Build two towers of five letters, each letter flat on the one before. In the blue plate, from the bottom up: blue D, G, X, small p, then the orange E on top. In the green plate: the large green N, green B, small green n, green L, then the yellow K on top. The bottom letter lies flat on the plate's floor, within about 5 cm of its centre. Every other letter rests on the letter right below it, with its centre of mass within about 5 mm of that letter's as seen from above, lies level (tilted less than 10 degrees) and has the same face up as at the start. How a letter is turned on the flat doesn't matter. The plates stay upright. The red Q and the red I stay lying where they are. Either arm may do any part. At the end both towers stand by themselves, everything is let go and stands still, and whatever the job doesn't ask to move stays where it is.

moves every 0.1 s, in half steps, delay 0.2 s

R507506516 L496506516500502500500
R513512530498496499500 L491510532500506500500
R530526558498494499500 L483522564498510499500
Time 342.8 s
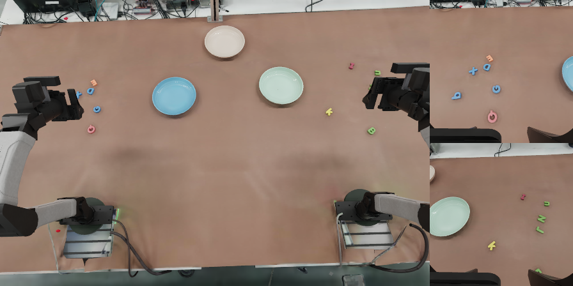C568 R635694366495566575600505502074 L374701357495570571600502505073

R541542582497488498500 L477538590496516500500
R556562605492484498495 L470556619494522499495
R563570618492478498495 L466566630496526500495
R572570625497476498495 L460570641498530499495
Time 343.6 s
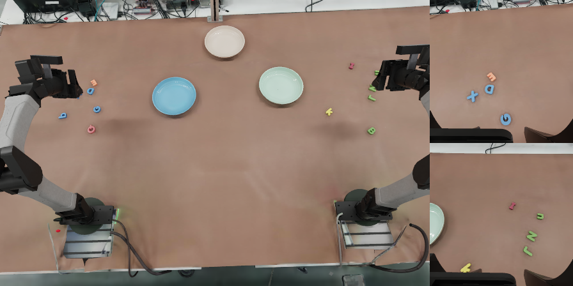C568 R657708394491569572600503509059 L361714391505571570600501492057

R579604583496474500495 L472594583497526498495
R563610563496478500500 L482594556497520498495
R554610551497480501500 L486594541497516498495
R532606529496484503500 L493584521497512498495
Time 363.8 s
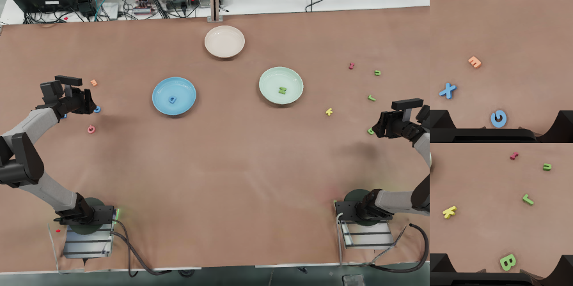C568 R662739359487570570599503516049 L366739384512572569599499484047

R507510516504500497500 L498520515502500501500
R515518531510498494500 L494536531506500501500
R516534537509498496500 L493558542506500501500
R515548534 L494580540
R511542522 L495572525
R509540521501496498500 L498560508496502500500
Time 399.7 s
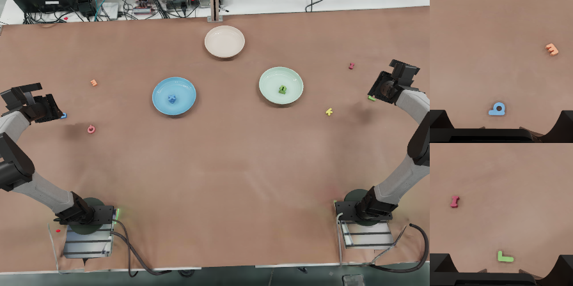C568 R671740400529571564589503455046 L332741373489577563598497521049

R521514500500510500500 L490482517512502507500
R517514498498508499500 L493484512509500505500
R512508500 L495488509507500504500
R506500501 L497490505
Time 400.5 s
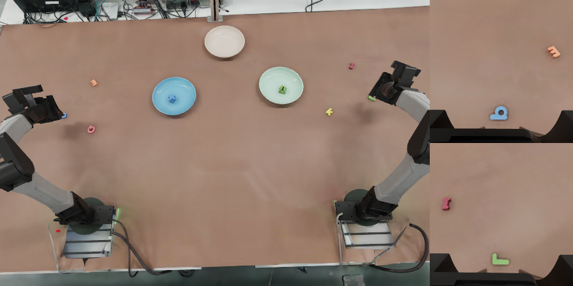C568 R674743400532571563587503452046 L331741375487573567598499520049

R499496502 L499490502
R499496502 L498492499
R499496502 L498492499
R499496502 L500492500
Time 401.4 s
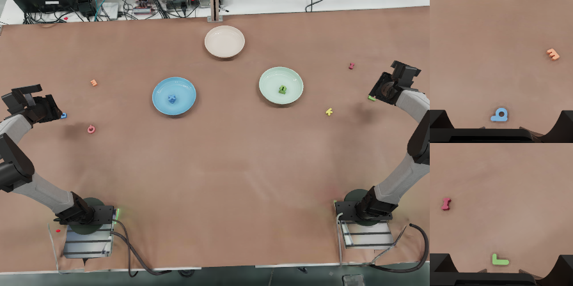C568 R674743400532571563587503452046 L330740375486572568598499520049

R499496502
R504512514504500500500 L492518514502500501500
R506524526507500499500 L484534528505502503500
R506526526507500499500 L484534528
R506534522 L485554526
R507530520 L489564519
R506526522 L489564519
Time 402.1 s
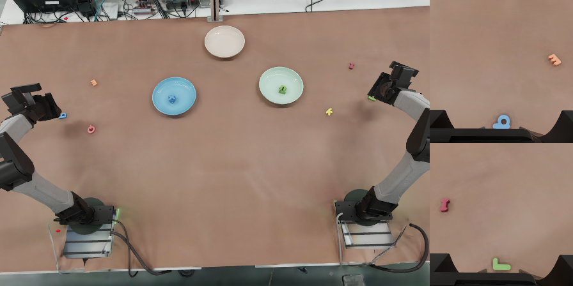C568 R674746402533570563587503452046 L329741378485568571598501520049

R506524517 L491558516
R505520512502500501500 L495550509
R504514509 L498544503495500497500
R503512506500500500500 L500546500493500496500
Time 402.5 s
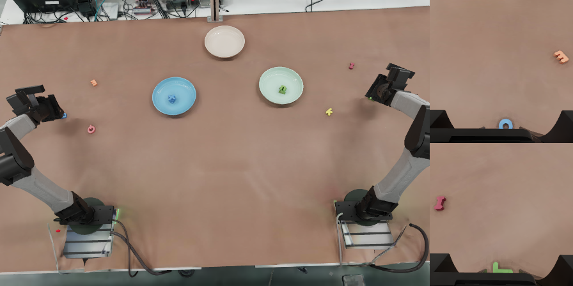C568 R675751403533570564587503452046 L328746380485569571598500520049

R503514504 L503552495491500495500
R502518501 L505558491490500494500
R503518499499500502500 L506556490490500494500
R501516498 L505552491490500494500
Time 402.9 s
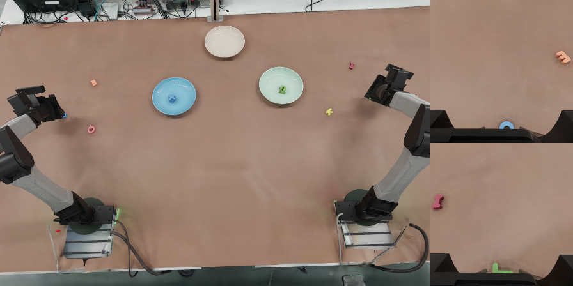C568 R675752404533570563587503452046 L327747380485569571598501520049

R501516498 L504546493491500495500
R501514498 L503542495493500496500
R501514498 L503540495493500496500
R501512498 L503540495493500496500
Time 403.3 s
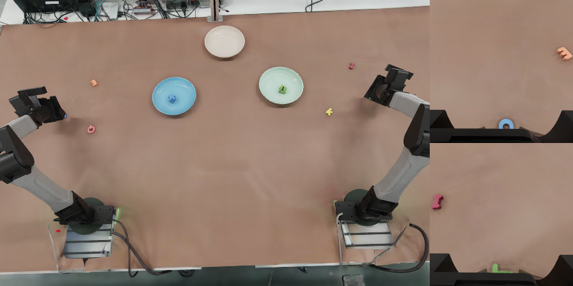C568 R675752404533570563587503451046 L328749380485569571598500520049

R501512498 L503540495493500496500
R499510497 L503534495493500496500
R498508499 L502522497495500497500
R497504498 L500506500
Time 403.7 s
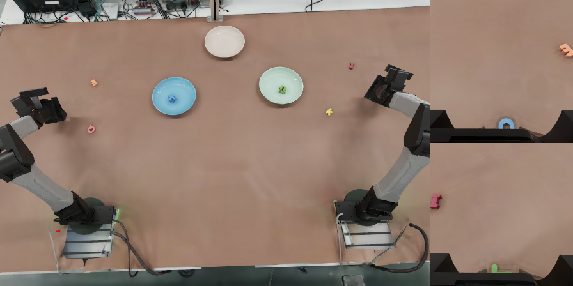C568 R675753404533570563587503451046 L328753379486571569598499520049

R497504498
R497504498
R497504498
R497504498
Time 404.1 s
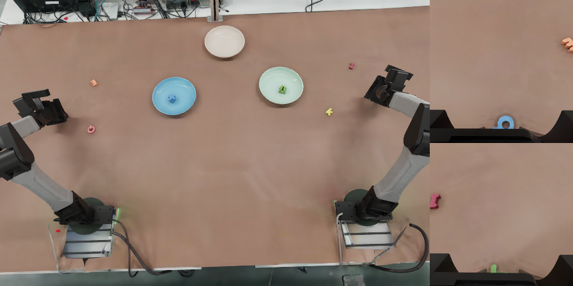C568 R675754404533570563587503451046 L328754379487572568598499520049

R497504496
R497504496
R497504496
R497504496
R497504496
R497504496
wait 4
R499498502500500500495 L500498500500500500495
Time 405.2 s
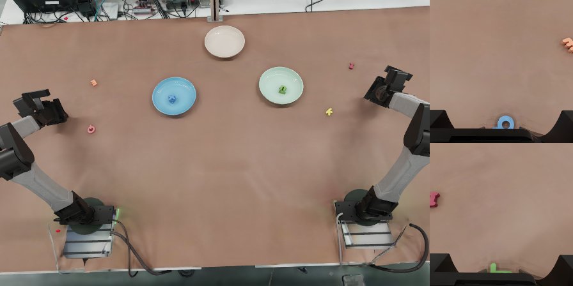C568 R675754403533571563587503451046 L328754379487572568598499520049

R499498502500500500495 L500500500500500500495
R499498502500500500495 L501500498500500500495
R499498502500500500495 L501500498500500500495
R499498502500500500495 L501500498500500500495
R499498502500500500495 L501500498500500500495
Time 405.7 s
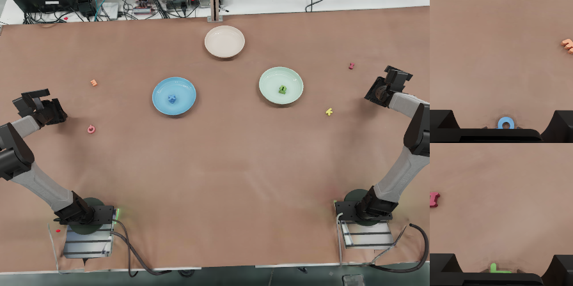C568 R675754403533571563587503451035 L328754379487572568598499520039

R500498500500500500495 L501500498500500500495
R499498502500500500495 L501500498500500500495
R500498500500500500495 L501500498500500500495
R499498502500500500495 L501500498500500500495
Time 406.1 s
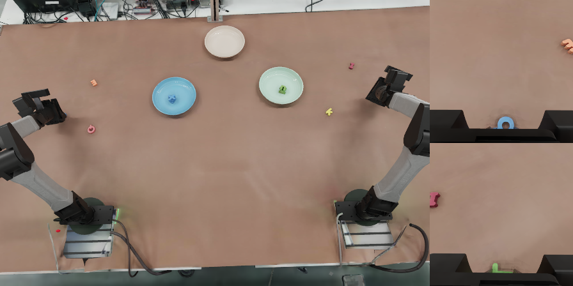C568 R675754403533571563587503451029 L328754379487572568598499520031

R500498500500500500495 L501500498500500500495
R500498500500500500508 L501500498500500500508
hold
hold
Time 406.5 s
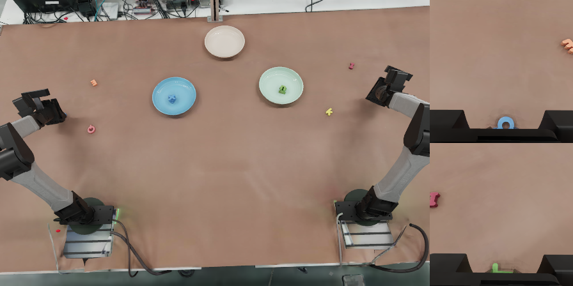C568 R675754403533571563587503451029 L328754379487572568598499520031

hold
R502480505504500497500 L499482502503500502500
R502464508508500498500 L497464505507500504500
R501428514515500494500 L498430512514502508500
R501392519522498494500 L499394518519502511500
R475352532524490493500 L521356532524508511500
R451322539527484492500 L546338544524512511500
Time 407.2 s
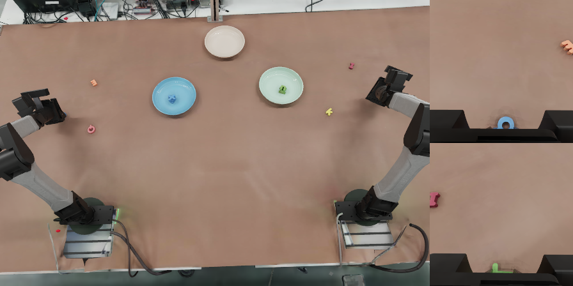C568 R675753404533570564587504451029 L328750380486570570598500520031

R406332549522470494500 L587354562517520507500
R369358550512458495500 L626380573510528503500
R342404540500452496500 L650422568501530498500
R337440526491448495500 L655454555491528495500
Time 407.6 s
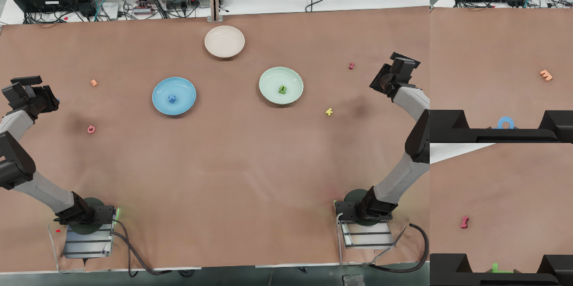C568 R665730412527560575591508460029 L336729390489560579599504510031

R338468510487448495500 L653478542487524495500
R341488505485448494500 L652496539487522495500
R341504501483450493500 L654516531484522496500
R338518494480450491500 L656530525480520498500
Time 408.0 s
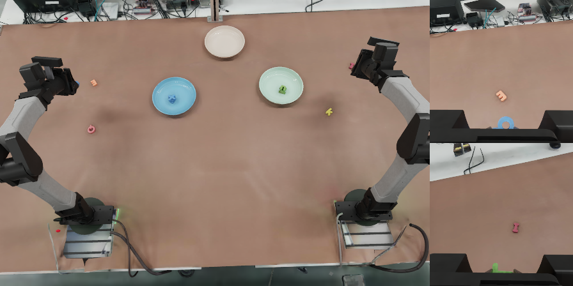C568 R637720418507559581599508485029 L362719400507559581599503490031

R337522484481448489500 L656526516480520498500
R338518478483448490500 L655516513484518500500
R346516471485450489500 L654510504486518501500
R355518469487452490500 L654510499487518502500
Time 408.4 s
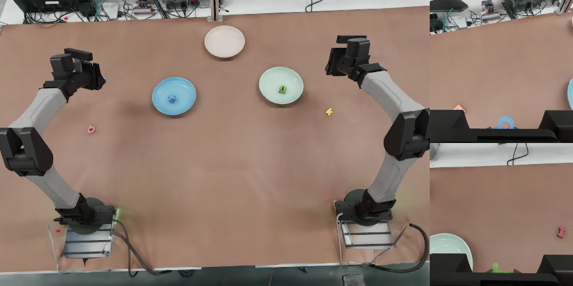C568 R609722418488564576599506511029 L389721404521564574596500472031

R373524465489458491500 L654516487486518504500
R390530464490462490500 L653522480486518504500
R416536467491468491500 L648528473485516506500
R431538473493472492500 L641530469485516506500
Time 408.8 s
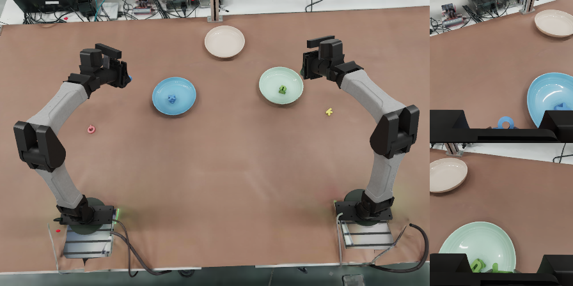C568 R586725414473567569595506532029 L415720404533566568590500457031

R455536482495480493500 L622532467488512505500
R474534490497486494500 L605536467488510505500
R487520495500490496500 L580540471490506506500
R494510499502492497500 L567544478492502507500
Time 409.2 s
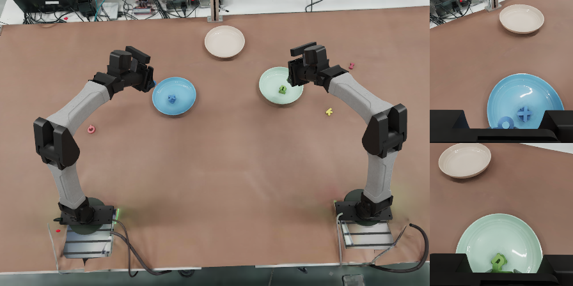C568 R577731410468570563591505540029 L438723399541569560584498445031

R496506500502492497500 L543544485494498506500
R496506500503494495500 L527544492495496504500
R496506500503494495500 L513532501498494503500
R496506500503494495500 L505526503499492502500
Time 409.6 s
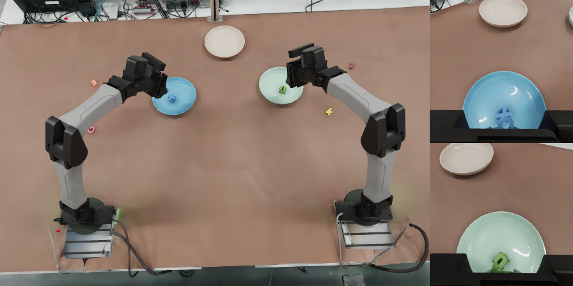C568 R577731410467571563591505541029 L446728395543571556581498441031

R496506500502494497500 L504522505501492503500
R496506500 L504522505501494503500
R497506501 L504522505501494503500
R497506501 L505522503501494503500
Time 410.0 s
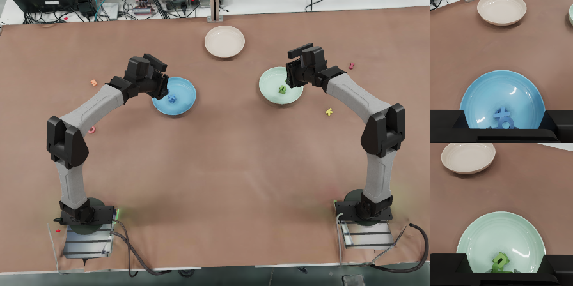C568 R577731410467571563590503543029 L446728395542571556581498441031

R498506499 L506522501
R498506499 L507518499
R499504497 L504510500
hold
